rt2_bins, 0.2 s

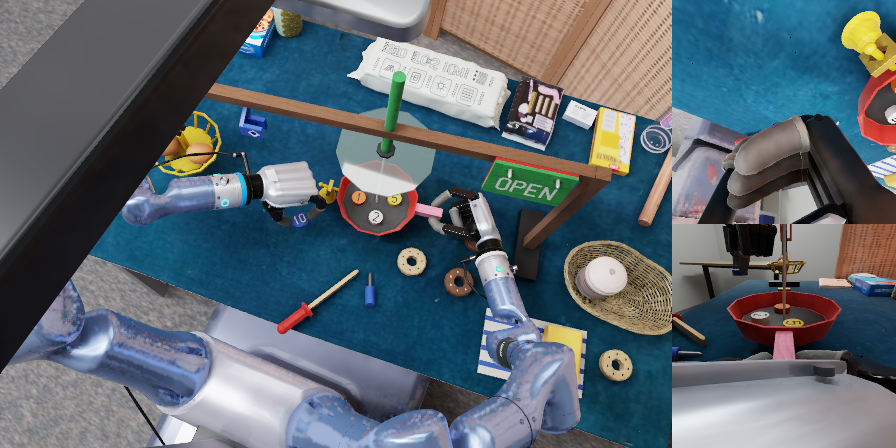R 465 -168 67, -12 98 -16, 99 12 0, 17, tips -22 87 131, -28 123 131, -29 83 76, -47 87 73, -63 88 64. L 337 70 118, -36 -31 -88, 64 -77 0, 31, tips 32 83 134, 38 133 132, 36 85 76, 53 87 71, 70 91 66. Camera 21 -129 1083, 32 13 -94, 36 -93 0

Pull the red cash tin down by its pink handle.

0 128 128 128 128 128 128 255 128 128 128 128 128 128 128 128 128 128 128 128 128 128 128 148 114 128 128 129 141 255 128 128 128 128 128 128 128 128 128 128 128 128 128 128 128
